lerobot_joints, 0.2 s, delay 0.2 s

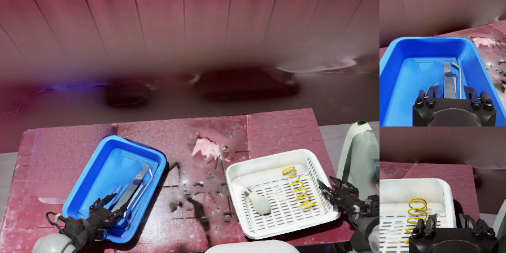R joints 17 -43 -59 135 89 -29 -5, 354 -424 92, 75 11 -65, 13 -99 -2, 48. L joints 157 -26 -113 -137 -75 27 12, 352 267 79, 65 -45 -61, -52 -85 7, 56. Camera 66 37 1094, 47 -2 -88, -8 -100 -2
{"right_j1.pos": 16.9, "right_j2.pos": -43.4, "right_j3.pos": -59.2, "right_j4.pos": 134.7, "right_j5.pos": 88.5, "right_j6.pos": -29.0, "right_j7.pos": -4.5, "right_grip.pos": 54, "left_j1.pos": 157.4, "left_j2.pos": -26.2, "left_j3.pos": -112.8, "left_j4.pos": -136.9, "left_j5.pos": -75.4, "left_j6.pos": 27.5, "left_j7.pos": 11.7, "left_grip.pos": 63}

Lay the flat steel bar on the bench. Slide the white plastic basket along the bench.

{"right_j1.pos": 12.0, "right_j2.pos": -40.5, "right_j3.pos": -60.4, "right_j4.pos": 133.6, "right_j5.pos": 88.4, "right_j6.pos": -24.0, "right_j7.pos": -2.9, "right_grip.pos": 8, "left_j1.pos": 154.3, "left_j2.pos": -22.4, "left_j3.pos": -104.8, "left_j4.pos": -135.4, "left_j5.pos": -72.6, "left_j6.pos": 25.6, "left_j7.pos": 8.3, "left_grip.pos": 18}
